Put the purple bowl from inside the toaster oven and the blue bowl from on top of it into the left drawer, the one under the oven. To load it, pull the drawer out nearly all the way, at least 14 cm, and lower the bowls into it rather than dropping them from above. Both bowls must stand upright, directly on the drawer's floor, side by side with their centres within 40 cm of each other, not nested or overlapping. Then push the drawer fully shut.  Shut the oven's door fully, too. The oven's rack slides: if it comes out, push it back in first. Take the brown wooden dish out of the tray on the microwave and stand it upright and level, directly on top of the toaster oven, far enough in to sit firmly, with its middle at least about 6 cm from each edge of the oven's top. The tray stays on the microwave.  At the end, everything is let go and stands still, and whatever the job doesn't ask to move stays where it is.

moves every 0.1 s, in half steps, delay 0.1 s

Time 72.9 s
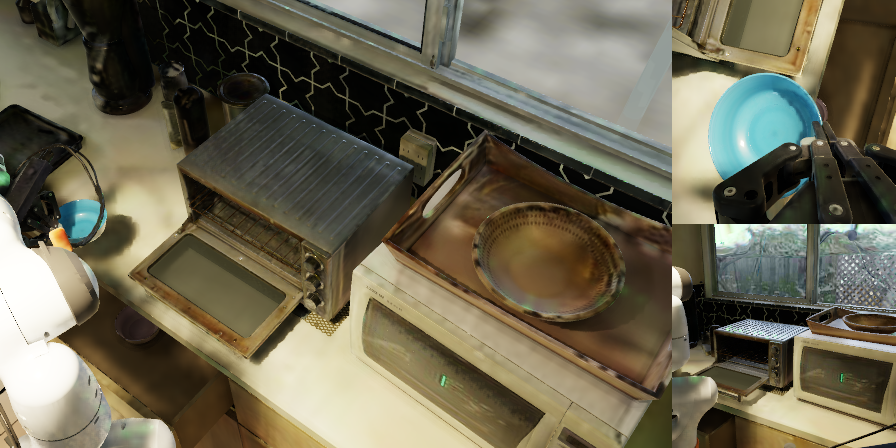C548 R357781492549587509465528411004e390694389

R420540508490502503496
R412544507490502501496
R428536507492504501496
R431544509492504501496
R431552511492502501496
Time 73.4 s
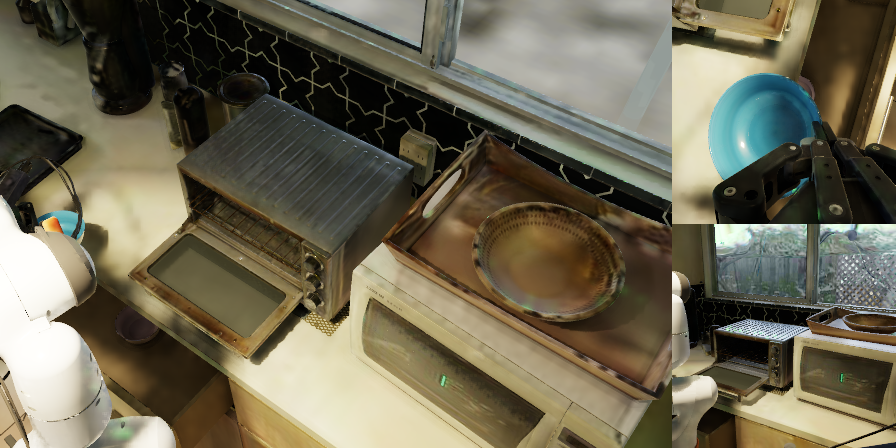C548 R344789491547588507464526410004e386697398

R427560511492502501496
R439548512492502501496
R441558511492502501496
R445566513492502501496
R443576511492502501496
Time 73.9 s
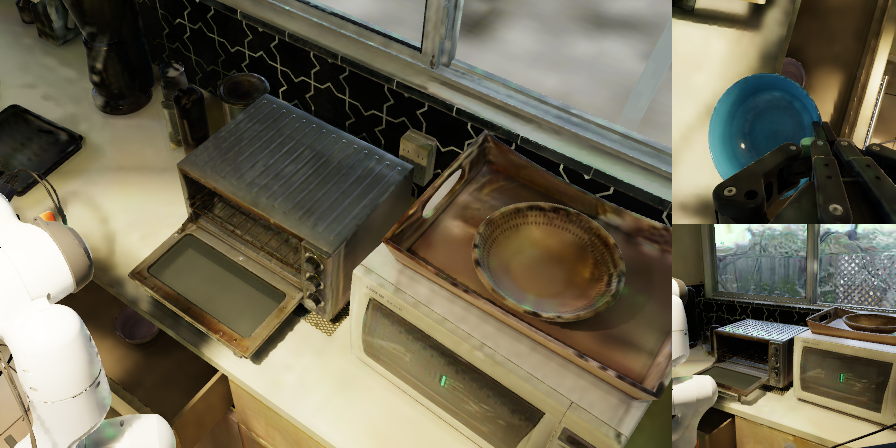C548 R334799492547588505464524410004e383701407

R451564512492502503496
R457568513492502503496
R464566515495502505496
R467566514495502505496
R471560514497502504496
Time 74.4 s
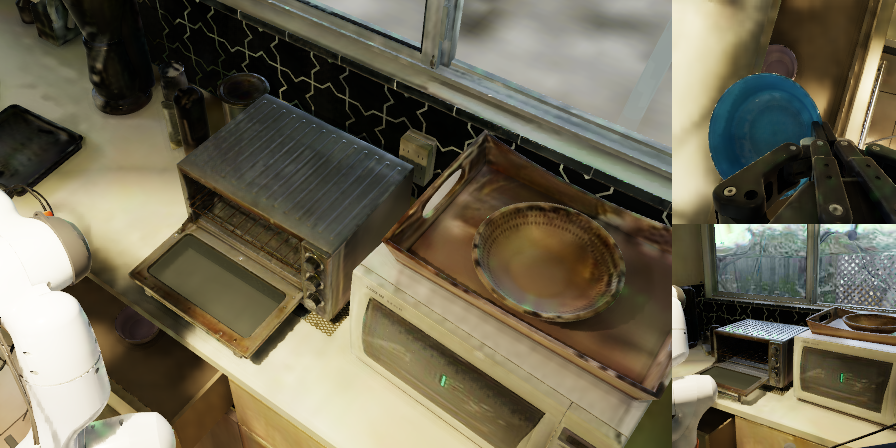C548 R329811492548588503464522409004e379706415

R475552513
R477542513
R481534512
R483528512
R485526512
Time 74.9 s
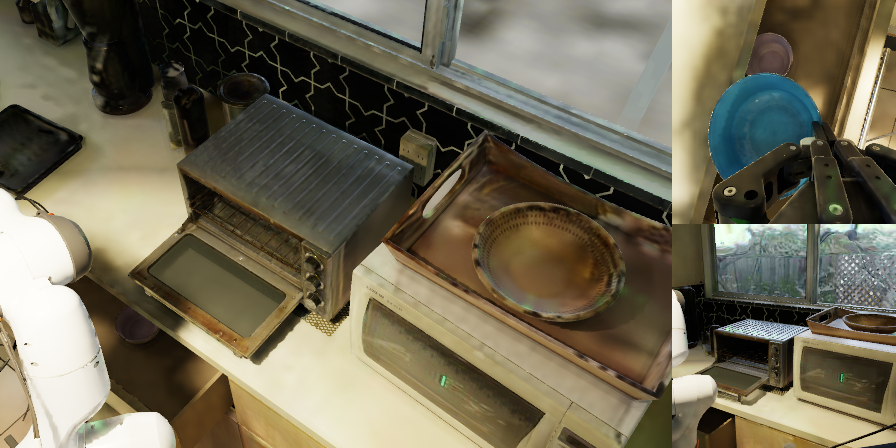C548 R327819492547588502464521409004e378710419

R485526512496500502496
R487526512
R487524512
R487520512
R487514512
